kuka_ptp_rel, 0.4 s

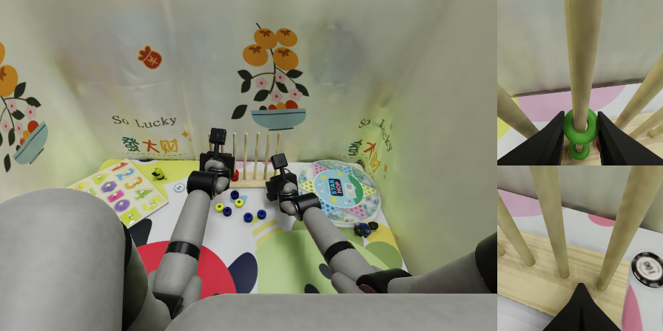R joints 1 -5 -13 -72 -9 15 -6, 628 -25 22, 80 30 -52, 35 -94 0, 0. L joints 4 4 -7 -99 0 32 -2, 643 139 114, 87 -12 -48, -15 -99 -2, 27. Torso joints 690. Base. Camera 67 60 668, 70 0 -71, 0 -100 1

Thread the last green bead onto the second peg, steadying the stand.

R: PTP_REL {A1 -0.13, A2 -0.08, A3 -0.02, A4 -0.44, A5 -0.01, A6 0.63, A7 -0.04}
L: PTP_REL {A1 0.10, A2 -0.91, A3 0.50, A4 5.50, A5 -0.92, A6 -4.77, A7 -0.56}
L: GRIP(24.9)
